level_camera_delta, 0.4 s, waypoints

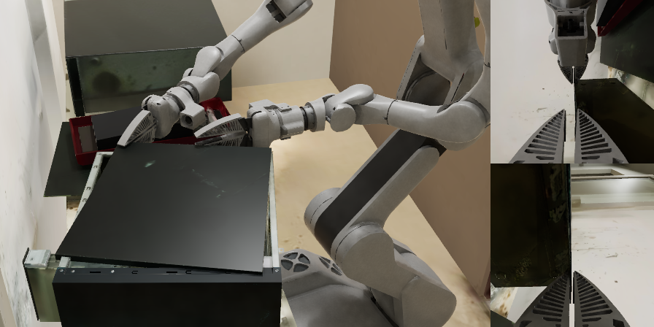R -271 802 1257, -47 0 -88, -3 -100 1, 4. L -98 792 1263, -94 1 -35, 2 100 -2, 18. Base. Camera 978, 0 56 83, 100 0 0

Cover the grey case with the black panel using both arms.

R500504498497500500524 L502504514500500500499
